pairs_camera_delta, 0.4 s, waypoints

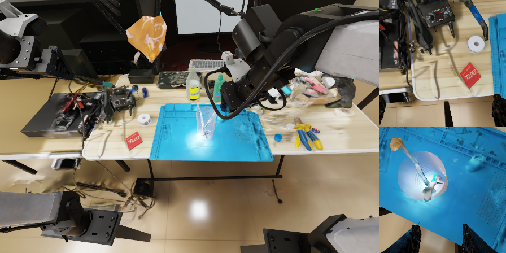R 113 -59 434, -20 26 94, 93 -26 27, 38. L -346 -131 378, 7 16 98, 100 5 -8, 94. Camera 511, -5 -63 -78

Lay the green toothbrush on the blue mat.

R: position x=-18 y=+0 z=+8 rotation rx=+0.2 ry=-1.3 rz=-1.2 grip=-1
